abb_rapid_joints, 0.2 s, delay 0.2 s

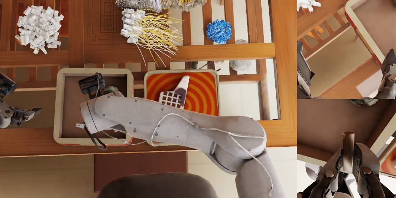R joints -18 -94 1 -72 -21 57 77, 365 107 72, 10 4 -99, 35 -94 0, 14. L joints 91 0 -69 -109 17 -12 -13, 413 345 155, 58 -41 -70, -58 -82 0, 107. Camera 188 2 1223, 20 0 -98, -2 -100 0
T_ROB_R: MoveAbsJ [-17.5,-93.9,1.2,-71.7,-21.0,57.0,77.1], vmax, fine, tool0;
T_ROB_R: g_MoveTo 13.8;
T_ROB_L: MoveAbsJ [91.4,0.0,-68.9,-109.4,17.5,-12.1,-12.8], vmax, fine, tool0;
T_ROB_L: g_MoveTo 106.9;

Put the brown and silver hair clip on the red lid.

T_ROB_R: MoveAbsJ [-18.4,-74.6,2.9,-90.6,-23.4,56.3,79.4], vmax, fine, tool0;
T_ROB_R: g_MoveTo 0.0;
T_ROB_L: g_MoveTo 107.3;
